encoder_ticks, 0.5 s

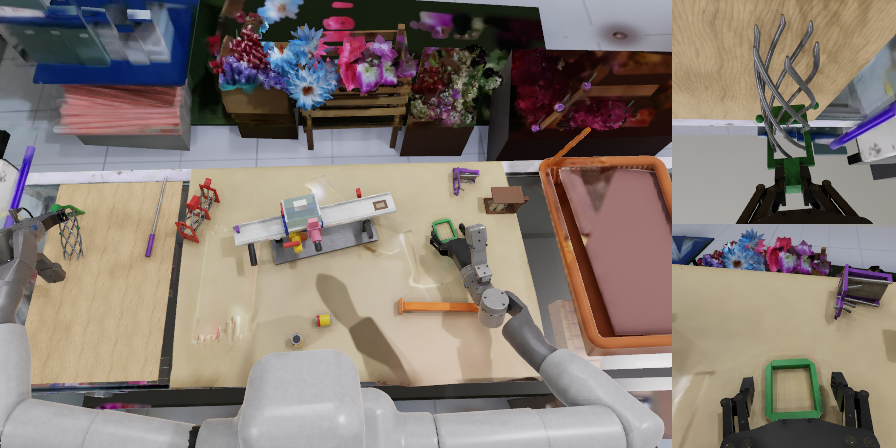R joints 41 88 -78 -111 79 -11 -14, 489 -346 29, 91 19 -38, 21 -98 2, 72. L joints -122 77 129 -62 84 -43 5, 536 643 119, 65 16 -74, -23 97 1, 14. Camera 41 -40 1125, 40 -1 -92, -3 -100 -1
2514,3047,1158,788,2949,1922,1891,72,665,2929,3521,1337,3002,1557,2099,14

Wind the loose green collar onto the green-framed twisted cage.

2512,3031,1156,803,2944,1920,1889,72,665,2929,3521,1337,3002,1557,2099,0
